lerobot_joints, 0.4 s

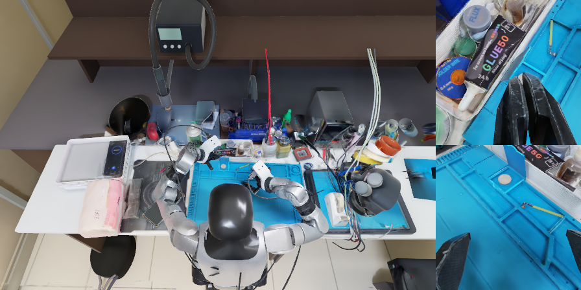R joints -29 -52 0 -38 74 69 -1, 285 -78 71, 56 61 -55, 73 -68 0, 81. L joints -70 43 -27 -1 -30 76 -47, 368 51 84, 38 -61 -69, -85 -53 1, 0. Camera -198 23 982, 57 3 -82, 2 -100 -2
{"right_j1.pos": -29.1, "right_j2.pos": -52.4, "right_j3.pos": 0.4, "right_j4.pos": -38.2, "right_j5.pos": 74.4, "right_j6.pos": 68.9, "right_j7.pos": -1.0, "right_grip.pos": 99, "left_j1.pos": -70.1, "left_j2.pos": 42.7, "left_j3.pos": -26.8, "left_j4.pos": -1.0, "left_j5.pos": -29.8, "left_j6.pos": 75.6, "left_j7.pos": -46.9, "left_grip.pos": 0}

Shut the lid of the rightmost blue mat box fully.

{"right_j1.pos": -28.5, "right_j2.pos": -52.6, "right_j3.pos": -0.7, "right_j4.pos": -38.6, "right_j5.pos": 74.4, "right_j6.pos": 68.4, "right_j7.pos": -0.6, "right_grip.pos": 100, "left_j1.pos": -67.6, "left_j2.pos": 35.7, "left_j3.pos": -27.1, "left_j4.pos": 0.5, "left_j5.pos": -27.7, "left_j6.pos": 75.5, "left_j7.pos": -40.5, "left_grip.pos": 0}
